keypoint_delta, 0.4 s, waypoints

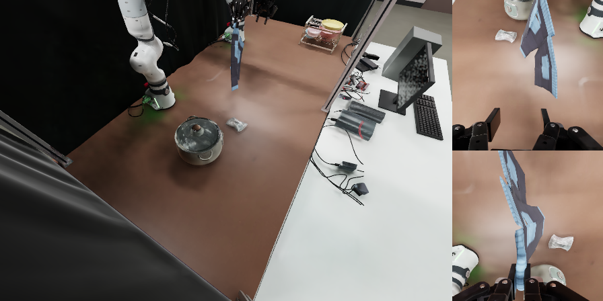R 55 435 1106, -18 93 -31, 85 -2 -53, 12. L 228 506 1332, -32 77 -55, -86 0 50, 55. Camera 881, 0 83 55, 100 0 0

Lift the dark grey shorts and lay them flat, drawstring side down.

R539471493492484463473485477 L500500500504500498496500503
